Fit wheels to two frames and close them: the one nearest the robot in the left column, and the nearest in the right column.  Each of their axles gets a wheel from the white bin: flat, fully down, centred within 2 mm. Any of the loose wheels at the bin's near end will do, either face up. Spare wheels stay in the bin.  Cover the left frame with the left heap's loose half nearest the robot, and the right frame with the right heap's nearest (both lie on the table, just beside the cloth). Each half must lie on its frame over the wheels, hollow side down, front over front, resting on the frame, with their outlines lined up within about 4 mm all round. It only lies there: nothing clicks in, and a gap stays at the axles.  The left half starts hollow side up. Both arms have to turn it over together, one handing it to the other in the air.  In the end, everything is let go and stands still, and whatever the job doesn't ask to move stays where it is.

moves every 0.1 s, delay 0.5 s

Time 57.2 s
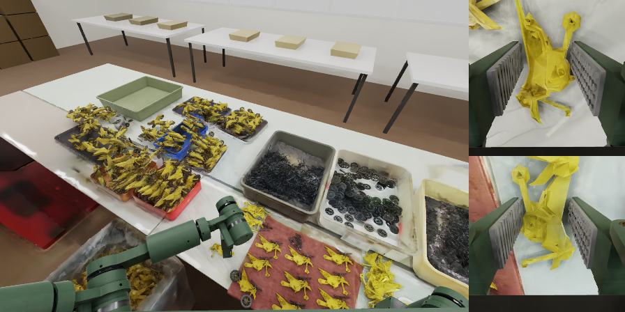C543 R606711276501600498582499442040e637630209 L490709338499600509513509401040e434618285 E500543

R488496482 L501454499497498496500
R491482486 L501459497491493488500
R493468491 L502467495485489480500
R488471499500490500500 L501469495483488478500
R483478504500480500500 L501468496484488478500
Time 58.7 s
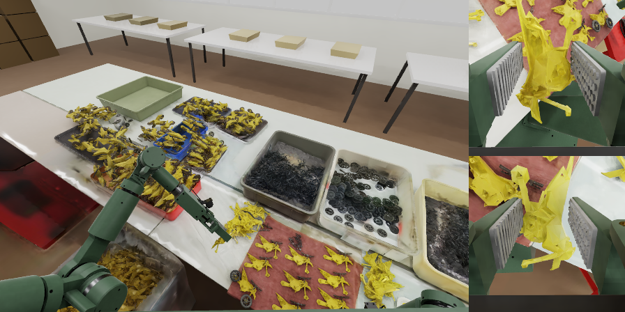C543 R587696272501600499600499505040e635635223 L492667331570567474529440425040e417625284 E500543

R483501507500477501500 L500469494483488478500
R487504506500483500500 L500469495482488478500
R494510503500491500500 L499471495483489479500
R498515501e516491511 L499472495484489480500
R501509499e516491514 L500480496489492486500e510506471
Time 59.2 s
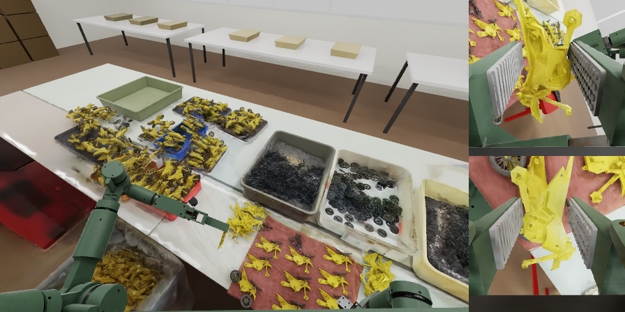C543 R575695275502600499581499559040e632638239 L492649328595522479511412454040e417632274 E500543

R503502501 L500488497493495492500e501506480
L500496498497498497500
hold
hold
hold
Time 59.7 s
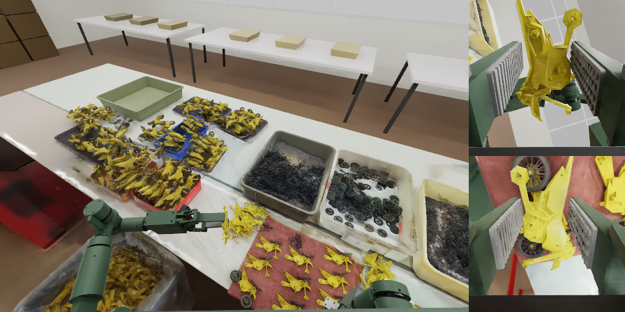C543 R570699277501600499567500574040e633637247 L492633326598480500481404481040e426636258 E500543

R500506501500501499500
R500512502
R500511501500501499500
R500509500e507495507
R499508500e509494509
R502508501
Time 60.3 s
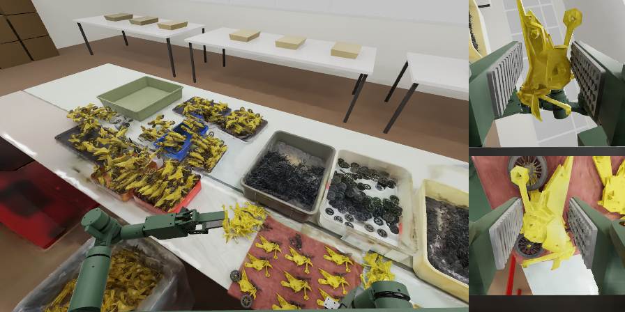C543 R571701277502600499568499574040e635635249 L492631325597476503477404484040e426637253 E500543

R501504500
hold
hold
hold
R500500500500500500514
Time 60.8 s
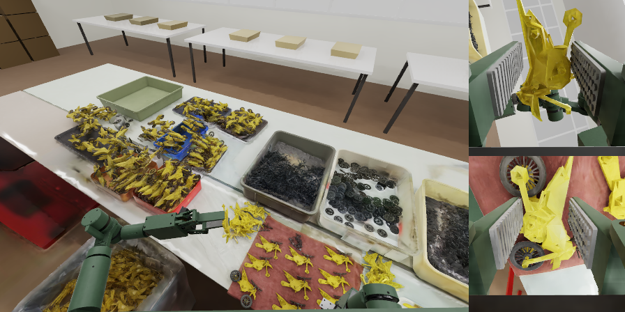C543 R570705277503600499568499573040e636635251 L492631325597476503477404484040e426637254 E500543

R500500500500500500511
R500500500500500500508
hold
hold
hold
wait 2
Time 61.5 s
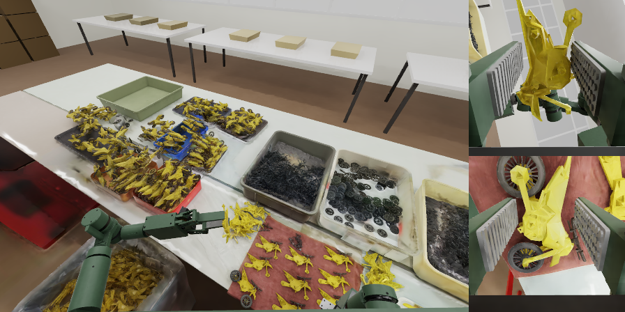C543 R571706277503600499568498573049e636634251 L492631325597476503477404484040e426637254 E500543

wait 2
R500492500500500500509
R500484500500500500509
R492470508499503505508
R484458515497505509500
R474457525495507515500e495497524
R466459532494509519500e498495523
R466459535494510519500
R465460534494510520500
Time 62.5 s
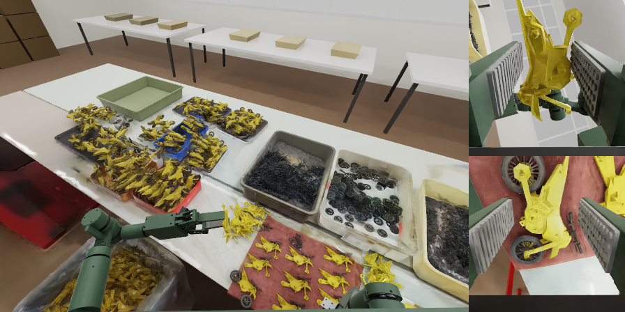C543 R570701278502600498569500573056e635635253 L492631325597476503477404484040e426637254 E500543

R465460534494510520500
R466459534494509520500
R465459534493509520500
R466459534493510520500
R466459534493510520500e490499512
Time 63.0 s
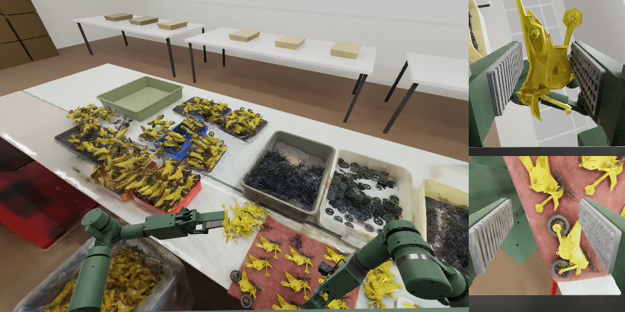C543 R554679291471595489574530560057e632634263 L492631325597476503477404484040e426637254 E500543

R466460533493509520500
R466460533493509519500
R466459532493509519500
R466458533493510520500
R466459533493510520500
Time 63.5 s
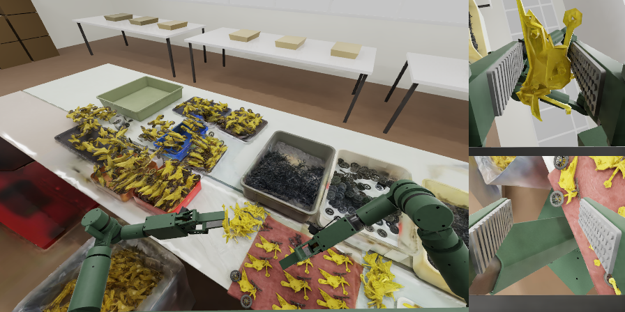C543 R534657309436575485565564541057e625634270 L492631325597476503477404484040e426637254 E500543

R465465528494508518500
R465471525494507516500
R472487513497504508500
R480501502
R490502499
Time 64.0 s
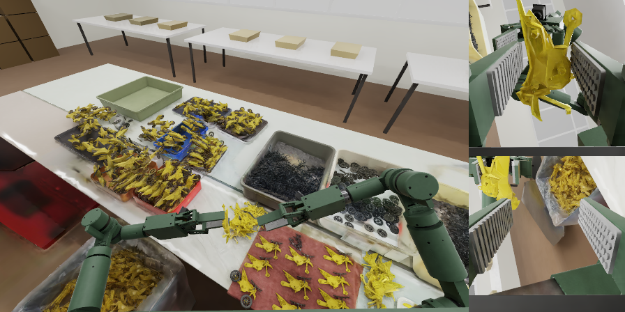C543 R515635326411545491542588520057e616635274 L492631325597476503477404484040e426637253 E500543

R497500499
hold
hold
R494502500
R488503499499500501500
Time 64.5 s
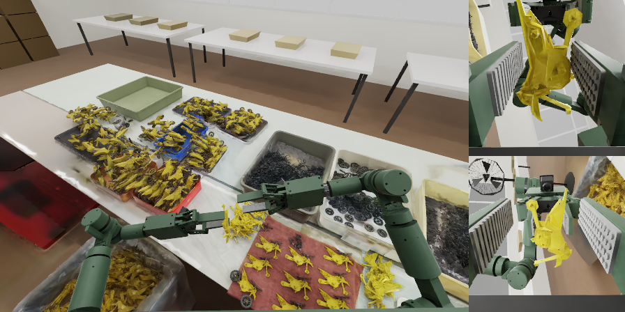C543 R501626334404528496528595512057e606637274 L492631325597476503477404484040e426637253 E500543

R484505498
R481506497499501500500
R485504498
R489502499
R491502500
R492502499
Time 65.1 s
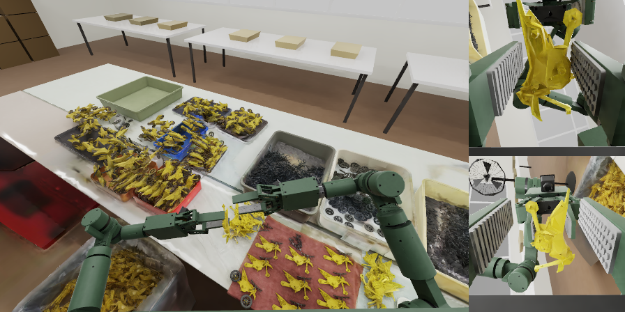C543 R497627334404528496527596511057e604637274 L492631325597476503477404484040e426637253 E500543

R496501499
hold
hold
hold
R500500500501500500495
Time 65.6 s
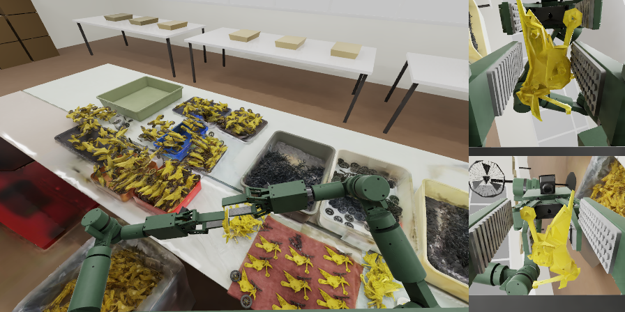C543 R490629333404528497527596510057e600638273 L492631325597476503477404484040e426637253 E500543

R500500500500500500495
R500500500500500500495
R500500500500500500495
R500500500500500500495
R500500500500500500495
R500500500500500500495
R500500500500500500495
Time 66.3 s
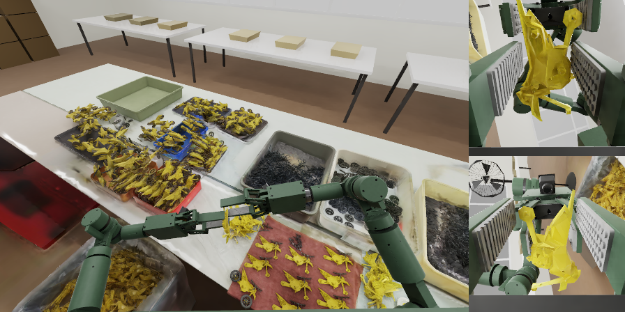C543 R490629333404528497527596510052e600638273 L492631325597476503477404484040e426637253 E500543

R500500500500500500495
R500500500500500500507
hold
hold
hold
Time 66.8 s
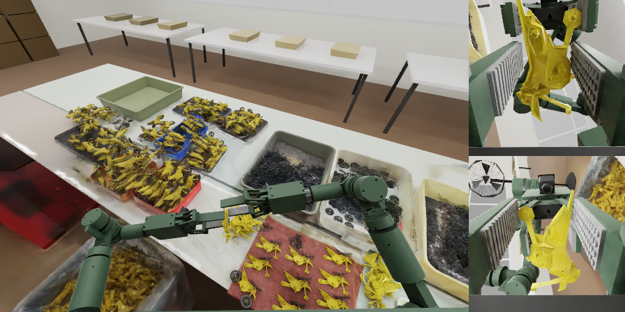C543 R490629333404528497528596510046e600638273 L492631325597476503476404484040e426637253 E500543

L500500500500500499520
L500500500500500499520
L500500500500500500516
L500500500500500500505
hold
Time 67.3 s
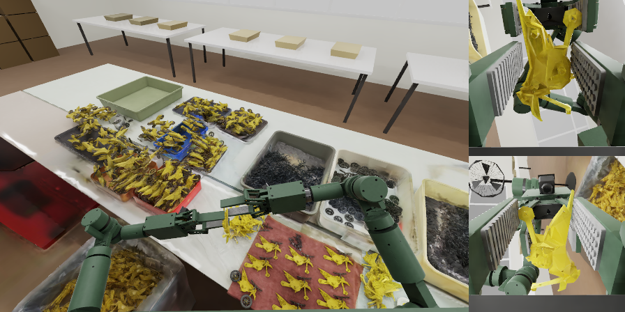C543 R490629333404528497528596510046e600638273 L492631325597476503476404484040e426637253 E500543

hold
hold
L492502500
L483504500
R501506498501499496500 L465505500
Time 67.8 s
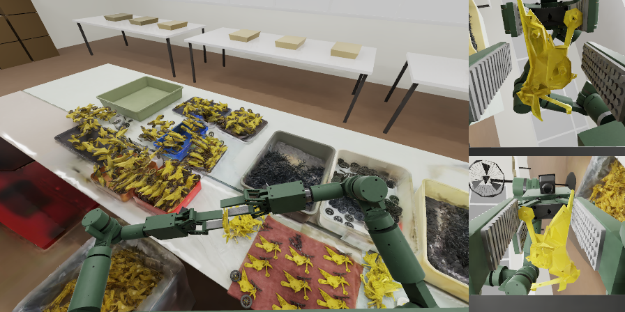C543 R490629333404528497527596510046e600638273 L492631325597475503476404484058e425638254 E500543

R502513496501498492500 L450505501
R506527492503497483500 L446498502e464508506
R508539488504495475500 L447490502e465506506
R509543486505494472500 L462492500
R510545486505494471500 L476495501
R511546486505495470500 L489497501
R510545486505494470500 L497499500
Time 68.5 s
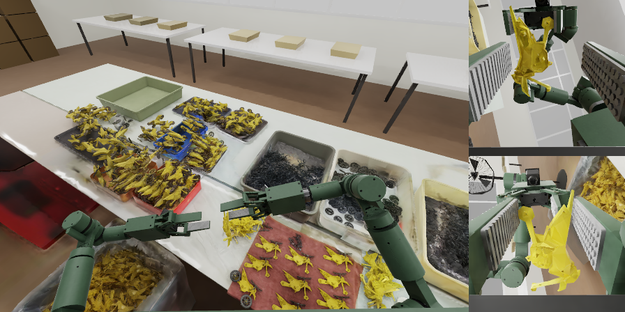C543 R491634331407538495537592512046e600636275 L475633324597475503475404484058e417640255 E500543

R509545485505494471500
R510545486506494471500
R510545485505494470500
R509544486505494471500
R506536490504495479500
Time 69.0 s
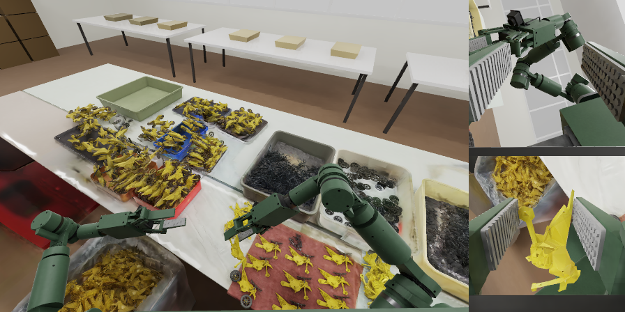C543 R497659323441580493577558526046e596628286 L461630324597475503476404484058e407641256 E500543

R504530493502497486500
R502528496501499493500
R500527498e496509489
R501524499e499509490
R501520499
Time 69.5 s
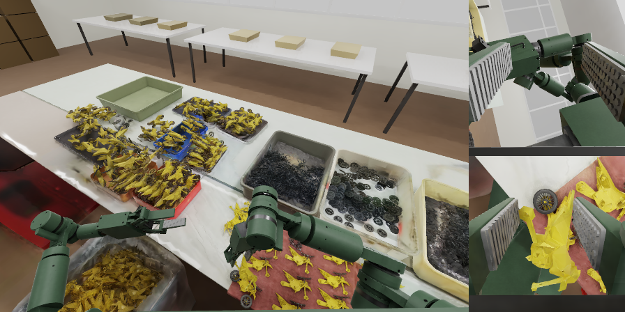C543 R503684316491600499592509539046e579620291 L461629324597475504476404484058e407641256 E500543

R501511500
R501503500
hold
hold
R500505499
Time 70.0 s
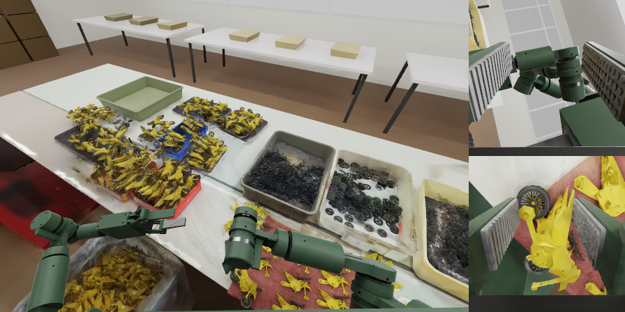C543 R504698315500600501591500541046e573622288 L461629324597475503476404484058e407641256 E500543

R500511499500500499500
R500512499
R500509499
R500508499
R500507500
R501504500
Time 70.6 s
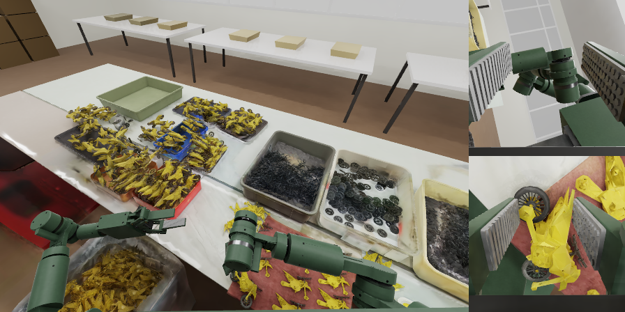C543 R504702315501600501591499541046e574623287 L461629324597475503476404484058e407641256 E500543

hold
hold
hold
R500500500500500500514
R500500500500500500510
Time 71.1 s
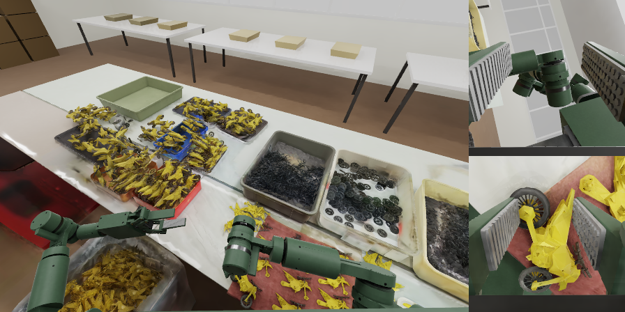C543 R504706314501600501591499541046e573623286 L461629324597475503476404484058e407641256 E500543

R500500500500500500508
hold
hold
hold
hold
hold
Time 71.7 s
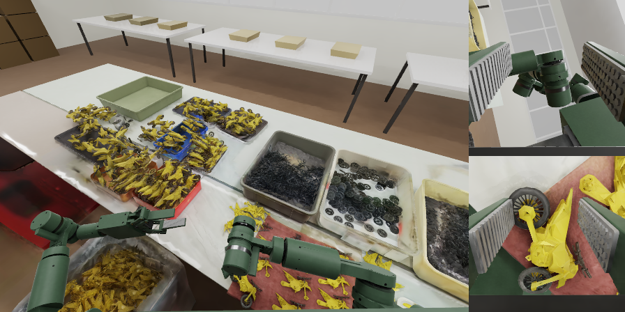C543 R504706314501600501591499541055e573623286 L461629324597475503476404484058e407641256 E500543

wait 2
R500492500
R500484500
R502466500
R505451499
R512446496
R520445492
R522448492
R520451493
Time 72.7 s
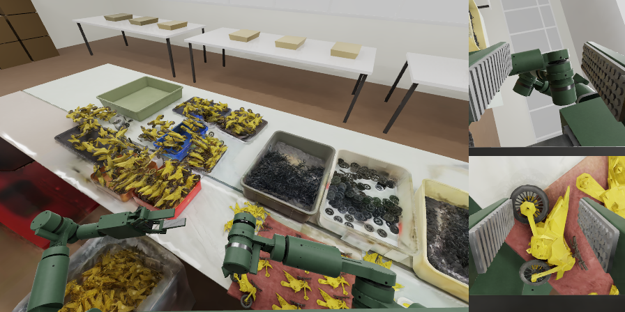C543 R505698314501600500591499541055e574622287 L461629324597475503476404484058e407641256 E500543

R514465495e496497502
R508479498e495499499
R503490498
R500497500
hold
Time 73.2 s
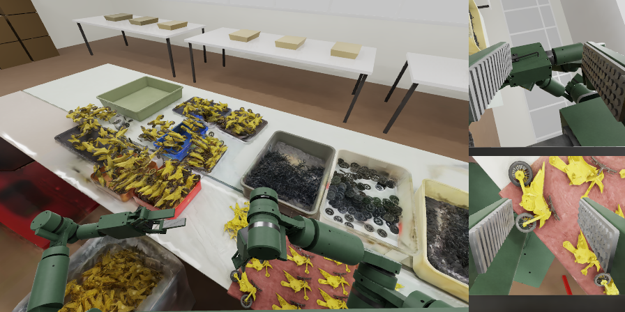C543 R514673311501600500591499541055e576619292 L461629324597475503476404484058e407641256 E500543

hold
hold
hold
hold
hold
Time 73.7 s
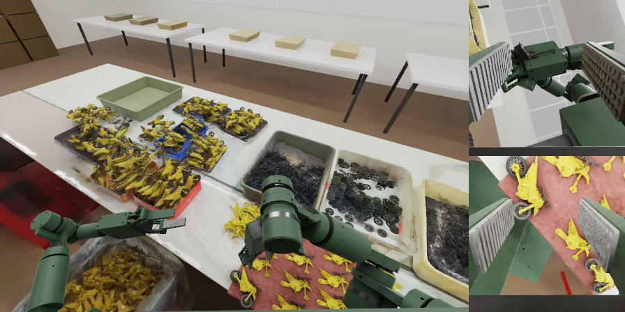C543 R517665310501600501591499541055e576619292 L461629324597475503476404484058e407641256 E500543

hold
hold
hold
hold
hold
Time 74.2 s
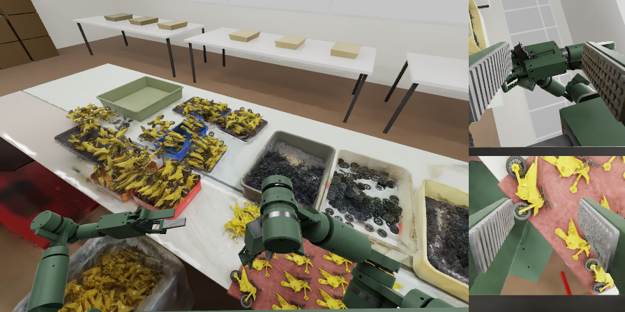C543 R517665310501600501591499541055e576619292 L461629324597475503476404484058e407641256 E500543

hold
hold
hold
hold
hold
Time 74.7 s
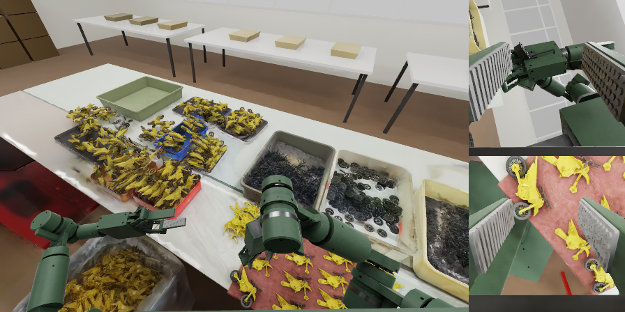C543 R517665310501600501591499541055e576619292 L461629324597475503476404484058e407641256 E500543

done
